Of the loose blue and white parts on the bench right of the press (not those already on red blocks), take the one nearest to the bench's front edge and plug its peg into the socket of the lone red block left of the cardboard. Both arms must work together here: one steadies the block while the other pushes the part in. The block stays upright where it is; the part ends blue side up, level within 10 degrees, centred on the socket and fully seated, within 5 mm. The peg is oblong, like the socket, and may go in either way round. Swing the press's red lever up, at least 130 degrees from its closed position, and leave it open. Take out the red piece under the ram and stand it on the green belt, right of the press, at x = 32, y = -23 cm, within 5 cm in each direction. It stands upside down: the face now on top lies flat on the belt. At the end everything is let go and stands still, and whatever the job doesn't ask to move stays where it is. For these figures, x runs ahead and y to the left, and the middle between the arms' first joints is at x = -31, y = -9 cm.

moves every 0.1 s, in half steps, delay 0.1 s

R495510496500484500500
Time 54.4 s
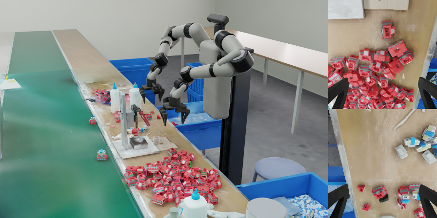C520 R481670745502600502405502469089e513581813 L510668656497600497594504534089e580581624

R492520493501470498500
R493526495503464497492
R491524490503462499492
R490522488503462499491e488494485
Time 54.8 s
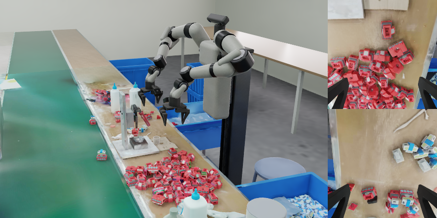C520 R479674744501600502414502450083e512582812 L510668656497600497594504534090e580581624

R491524490503464499500e489496483
R488520487500462500494
R486520486500462500500
R488522491503464499493
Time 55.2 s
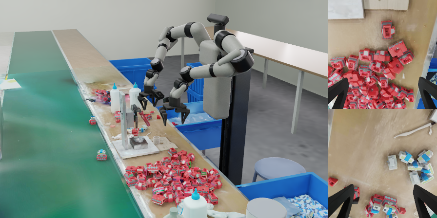C520 R477678742501600503428503431075e510582810 L510668656497600497594504534090e580581624

R487522489503462499495
R486522484503462499493
R488524487503464499500
R490526486501462498494
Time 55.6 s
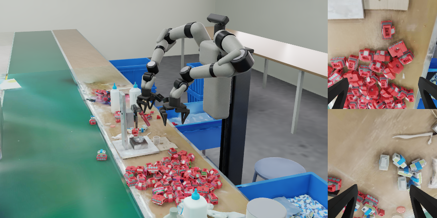C520 R473682740499600505452504412064e507584807 L510668656497600497594504534090e580581624

R490526488501462498500
R488524487501464498493
R488524485501464498500
R489524483501462498494
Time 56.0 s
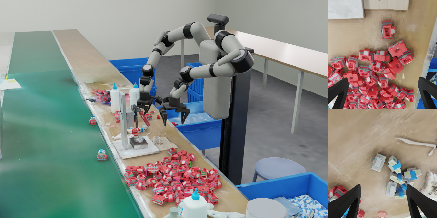C520 R470687738499600507477506403056e504588804 L510668656497600497594504534090e580581624

R491524484500462500500
R491524484500462500493
R493526485501462498495
R494528487499464497493
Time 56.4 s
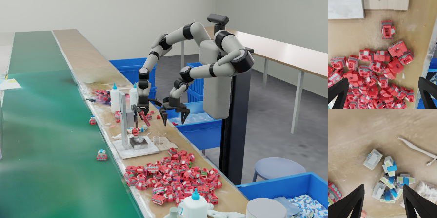C520 R468692736497600508505508400047e501591799 L510668656497600497594504534090e580581624

R498526489499466497500
R501518492501478498500
R501514492498488499500
R500514494498490499500
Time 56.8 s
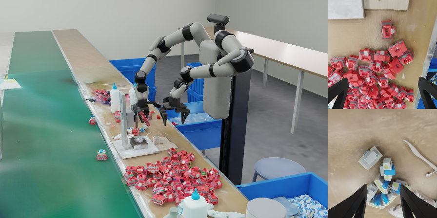C520 R467696735496600508524508403041e498595795 L510668656497600497594504534090e580581624

R502516501500492500500
R503514497498492499500
R504512495499492497500
R503514499501494498500
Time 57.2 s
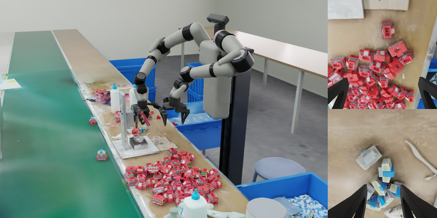C520 R466698735495600507530508405041e498596794 L510668656497600497594504534090e580581624

R501512496498494499500
R504510495498494499500
R503506497
R503504497
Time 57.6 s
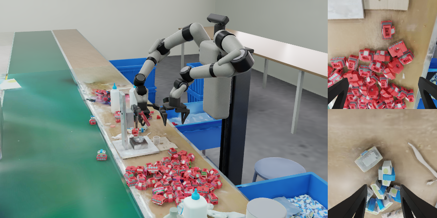C520 R466700735495600507534509406041e498598793 L510668656497600497594504534090e580581624

R503502497
hold
R503502497
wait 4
R499514496
R502528490498500499500
R503534492
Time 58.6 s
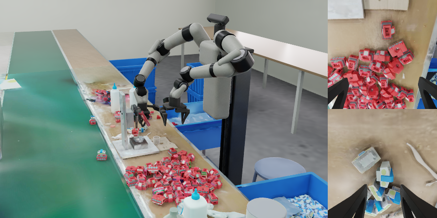C520 R466702734495600507534508406041e497599792 L510668656497600497594504534090e580581624

R501534496
R496528499
R496522499
R503512491
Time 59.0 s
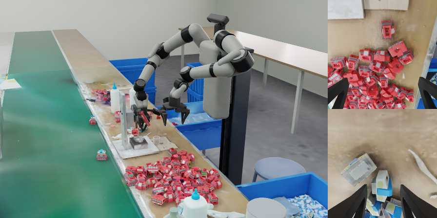C520 R467708734496600507535508407041e497603791 L510668656497600497594504534090e580581624

R505502487
R507498481500500500493
R509500482500500500493
R510500478
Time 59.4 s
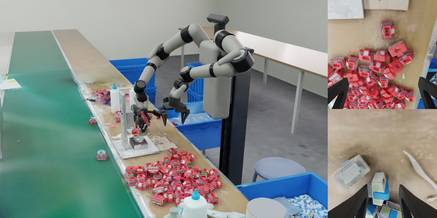C520 R467709731496600506535507406036e497604789 L510668656497600497594504534090e580581624

R508502484
R509500488
R505500498498500512500
R502502505494500523500
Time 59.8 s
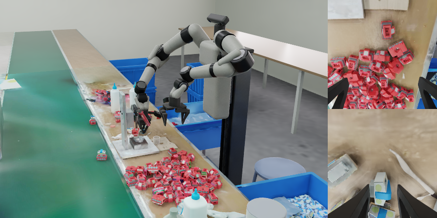C520 R468709728494600505534506406034e497605789 L510668656497600497594504534090e580581624

R506504513495498519500
R507506517493500521500
R502502507489498530500
R511504506488498532500
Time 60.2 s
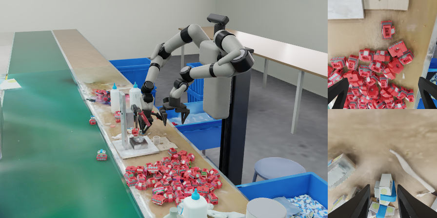C520 R467709728477597499534507406034e499604794 L510668656497600497594504534090e580581624

R511506510488498532500
R505502508493500519500
R506502506
hold
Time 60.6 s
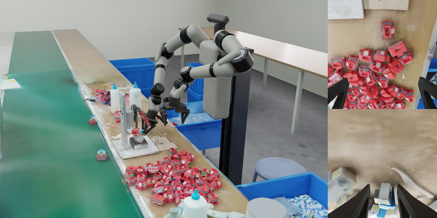C520 R469711730461592493535508407034e502605799 L510668656497600497594504534090e580581624

hold
hold
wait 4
R496498499
R492496497
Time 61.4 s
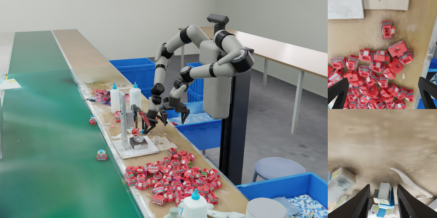C520 R470711729461592493535507406034e502605799 L510668656497600497594504534090e580581624

R491496497
R492498497
R493498495
R491498497
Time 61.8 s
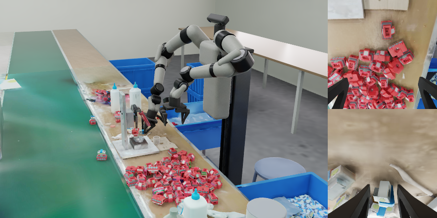C520 R469710729462592493534507406034e502605799 L510668656497600497594504534090e580581624

R492498497500498500466
R494498498500498500466
R498500499500500500475
R496500499500500500475
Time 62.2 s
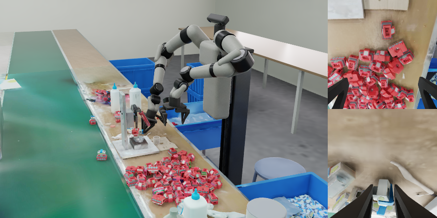C520 R468710729462592493534507406026e502604799 L510668656497600497594504534090e580581624

R498500499500500500475
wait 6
R503474499496498499490 L499500502502502501500
R507448498495498496490 L497500503504504501500
R508440495489492490490 L490496511514512503495
R510450495483490483490 L488494517521520501495
R515458488478488479490 L489496517525522501492e513474505
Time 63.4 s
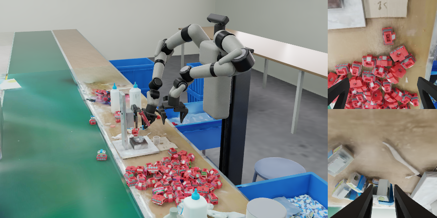C520 R470702727468593486538499407026e503598801 L508667658495600504596504527086e581580624

R519460482476488478490 L491498520527524501495e509476505
R526462469475486476490 L481490517526524505492
R529462466475486476490 L475484516525526507495
R531462462475486476490 L485492518526526503492
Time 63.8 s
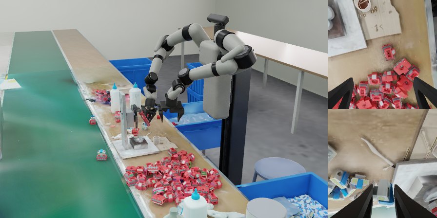C520 R474694721485593467544476414026e504594803 L505666663495597523599503510075e583578625

R531464460475486476490 L492498523530526500495
R535466457475486476490 L490498522530524500492
R535466455477486477490 L488496521529526502495
R539466450475486476490 L487496529529528502492
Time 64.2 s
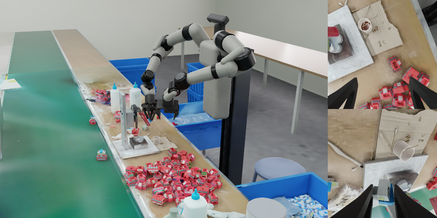C520 R480686713505586450546454425026e503593802 L501664666499591542600505492064e581580624

R537466450475486476490 L488498528530526500495
R539466452475486474490 L487496529530526500492
R542468454473484473490 L488496528529528502495
R538468454473484475490 L487496529529528502492
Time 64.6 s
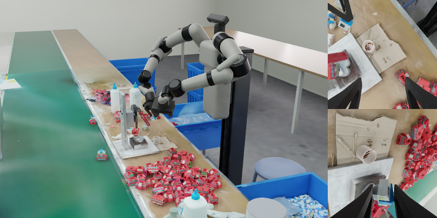C520 R487677703524573436544433440026e500596799 L498662671507581558596510475054e576587623

R536472460477486477490 L486496527529526502495
R524484475486492484490 L493498521519516500500
R519488482488492487490 L493498519516514502494
R519486482486492486490e502542494 L493496519518518502494
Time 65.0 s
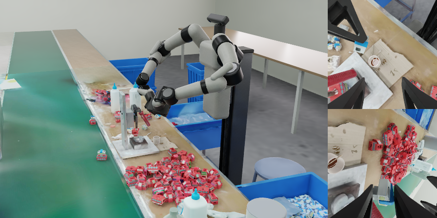C520 R492672696538560430539421453026e499600796 L496662675514572568592516464047e570595623

R520486480486492486490e504548495 L490496516516516502500
R521496489491494488490 L496500516513512500500
R522498491491492488490 L496498511511510500495
R514494490491492490490 L495496509511508500495
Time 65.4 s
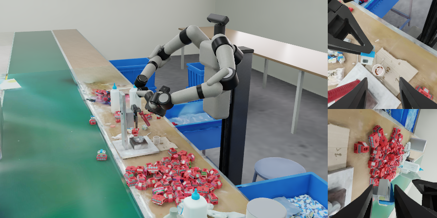C520 R494669693545550426533414462026e499607794 L495661677521565573588521457040e566601625

R509496493492496493490e509544499 L497498509510508502500e480506508
R511496493494496494490e513548505 L497498509510508502500e480500508
R518504496496496494490 L498498506506508500500
R520508497498494493490 L494490506506508502500
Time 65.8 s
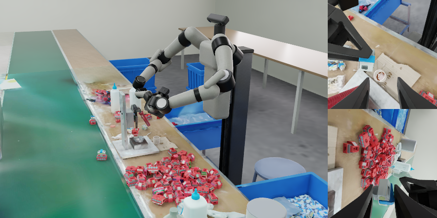C520 R495666691550542425529410469026e500614794 L494662679525559576585523454035e563604626

R513500494496496494490 L494492506508506503500
R511496493495496496490e513542498 L496496505506506502500
R504502499e514538503 L497498503e488492504
R510510502 Le492490504
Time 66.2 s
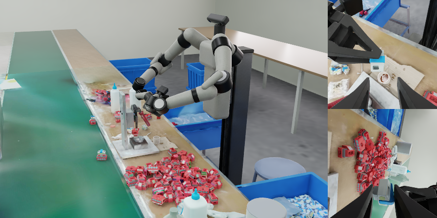C520 R496665690553539424527408472026e501618793 L493660680528557577583526451035e560605627

R515510501
R506504500 L494492500
R506504500 L496492501
R506504500
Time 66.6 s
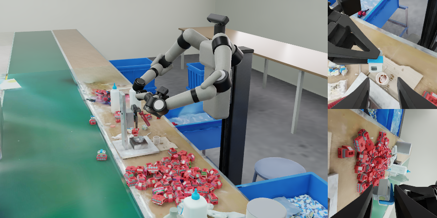C520 R496666690553538425527408472026e501620793 L494661679529557577583525450035e559604628

R504504501
hold
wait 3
L500510517
L502518529502502501500
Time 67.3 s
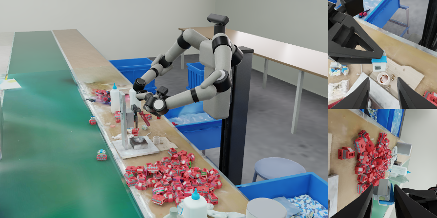C520 R497666690554539425527408472026e501620793 L493660680528557577583526451035e559604628

L506520532
L505516527
L507518522e490496505
L508518518e489494507
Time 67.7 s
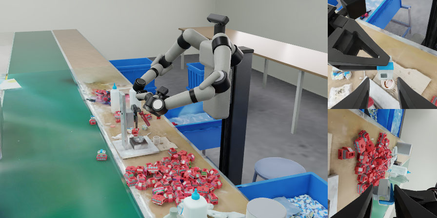C520 R497666690554539425527408472026e501620793 L493662685528556578582528450035e558605629

L503512510
L497502503
L501506504
L504510508
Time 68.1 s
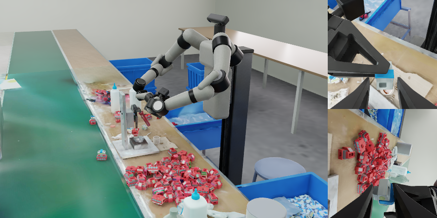C520 R497666690554539425527408472026e501620793 L494664687528556578583527451035e557605629

L505512510
L507512511
L505508508e492494504
L503504503e492494504
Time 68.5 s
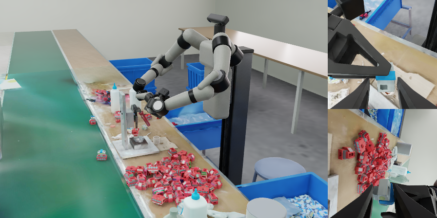C520 R497666690554539425527408472026e501620793 L495665689528556578582528450035e557605629

hold
L495498496
hold
hold
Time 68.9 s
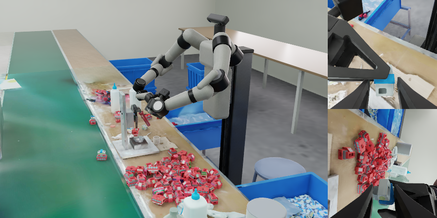C520 R497666690554539425527408472026e501620793 L495666689528556578582527450035e557604629

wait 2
L501500498
L500496494
L501496492
L499496491
L498496493500500500465
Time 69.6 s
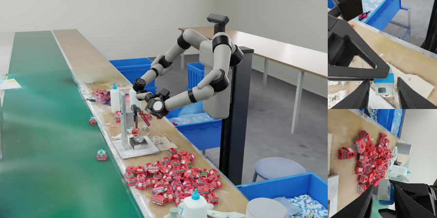C520 R497666690554539425527408472026e501620793 L495666689529556578582527450035e557604629

L498496495500500500465
L499498497500500500480
L499498497500500500480
L499498497500500500480
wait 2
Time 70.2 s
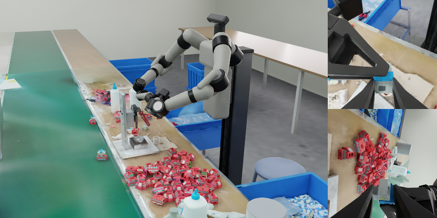C520 R497666690554538425527408472026e501620793 L495666688529556578582527450021e557604629

hold
hold
R500500500500500500514
R500500500500500500514
R500500500500500500512
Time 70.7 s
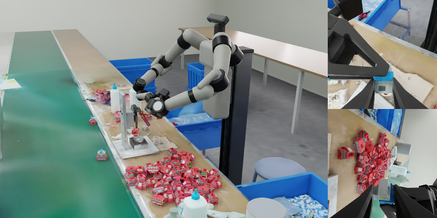C520 R497666690554538425527408472031e501620793 L495665688529556578582527450021e557604629

hold
hold
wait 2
R487492519501502496500 L503502499498498499490
R474482537502504494500 L501502496497496497490
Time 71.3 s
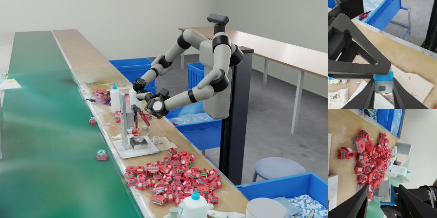C520 R497666690554538425527408472038e501620793 L495665688528556578582527450021e557604629

R473484539509510488500 L505510491492490493490
R475484529511518483500e509488529 L507516486486484491490
R486498522516522478500e511490527 L511520481484482490490
R500512523518522473500 L511522476483480489490
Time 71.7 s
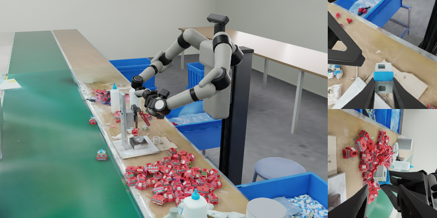C520 R493663696551538423516408465038e502616797 L496667687526559576587520455021e559601628

R508520518518522473500 L511524476484480490490
R502516513517524476500 L511524474484480490490
R500518511517526476500 L511524474484480490490
R505522508518524475500 L513524475486480491490
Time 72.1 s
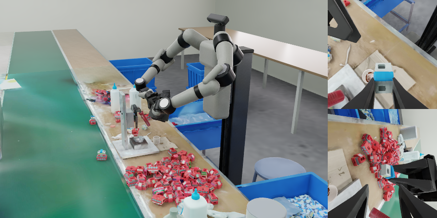C520 R495667699546538420491412453038e504613802 L499672682521565573593509465021e563597627

R512526502520522475500 L511524474488478491490
R511526500520524475500 L514528473488478491490
R512526496517524476500 L514528473488478491490
R513530494520522475500 L514526473490480492490
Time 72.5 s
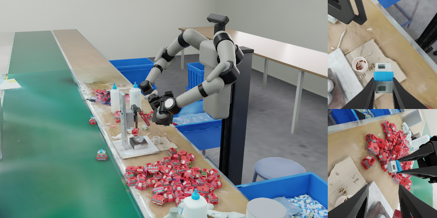C520 R498672699540541418468422446038e506611804 L501677678515569571598500478021e567594626

R513532488520522475500 L515524471492478493490
R515532482520522475500 L515526471494478494490
R513532475520522475500 L517526470494478494490
R517534472520522473500 L515526471496476494490
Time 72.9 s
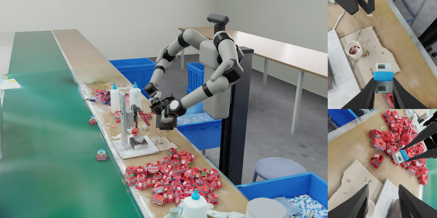C520 R500679697534546418447438443038e507611805 L504681672509572569600495492021e570592625

R516532463518522475500 L519526471498476493490
R515530459518520475500 L519528471498474493490
R510530455520520473500 L520530469500474494490
R510526450520520473500 L520528467499474496490
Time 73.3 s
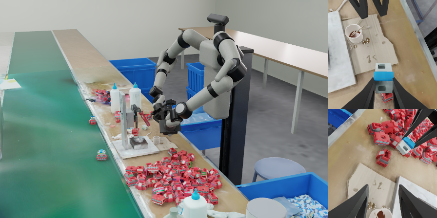C520 R502687691530553420428457445038e507616802 L506685667500573569599492508021e574591624

R509524446520520475500 L522528470503474497490
R509526446520518475500 L523528466503472497490
R508526450520516475500 L522528468505472498490
R503524456519516477500 L518524473506476500490
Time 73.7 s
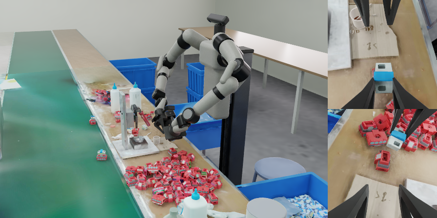C520 R503692681529559424415479451038e505622795 L509690661489571569596490525021e578591624

R500518470514512484500 L514520479506482500490
R500514477508508490500 L512514485504488501490
R500518483507506492500 L506508489502490501490
R500520487506506494500 L503506491502492501490
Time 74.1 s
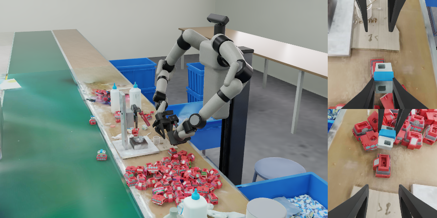C520 R504696675530562428411492456038e504626789 L512693657482569570593489535021e580593623

R500512489504504495500 L503508492502494501490
R499510491504504495500 L505508493501494503490
R498510493504504495500 L502506494501494503490
R498510493503504497500 L502504494502494501490
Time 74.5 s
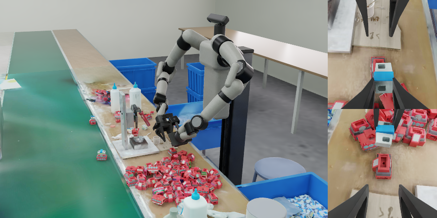C520 R505699674530563429409496458038e505628787 L513694656479568571592489537021e581593623

R498510493503504497500 L502504494
R498510493503504497500 L501504492500494500490
R498506495 L500504494
R497502497 L499504496
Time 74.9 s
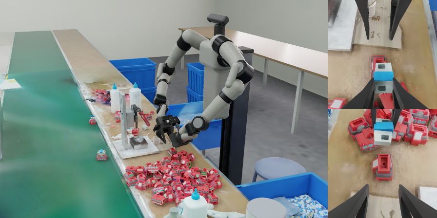C520 R505700672531564430409498459038e505629785 L513694656478567571591489539021e581593623

R494502500 L501504498
R494502500 L501504498
R496500501 L501504498
hold
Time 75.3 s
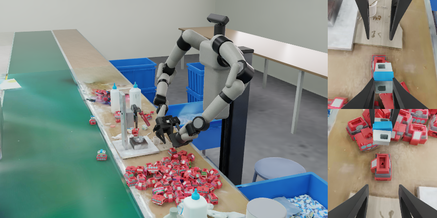C520 R505701672530564430409499459038e505630785 L513694656477567570591489540021e581593623

hold
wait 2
R504512489 L495504515494502498490
R507524479 L490508528489502496490
R512524479 L492508533491504497490
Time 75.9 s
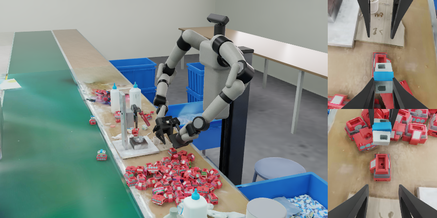C520 R505702671530564430408499460038e505630784 L513696656477570568590488542021e581593623

R511518483 L489502526
R507516488 L493506512496502499490
R504514489 L500508511
R503508491 L500506511
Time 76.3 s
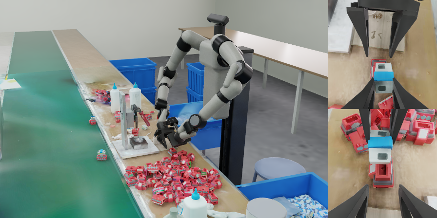C520 R506706668531565430408500460038e506634780 L512697659478572566590488542021e580594624

R503506492 L499504508
R503508492 L500504506
R503510492 L500506506
R503508492 L500508506
